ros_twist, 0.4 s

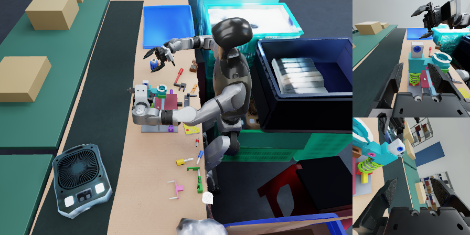R 344 -139 232, 76 62 -17, 40 -25 88, 69. L 363 5 197, -4 -96 -26, -100 4 -1, 52. Camera 260 737 948, -3 -61 -79, -100 5 0

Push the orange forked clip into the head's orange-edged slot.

right_twist: {linear: {x: -0.041, y: 0.023, z: -0.002}, angular: {x: -0.22, y: -0.11, z: 0.20}}
right_gripper: {position: 0.069}
left_twist: {linear: {x: -0.005, y: 0.003, z: 0.044}, angular: {x: -0.04, y: -0.01, z: 0.06}}
left_gripper: {position: 0.061}
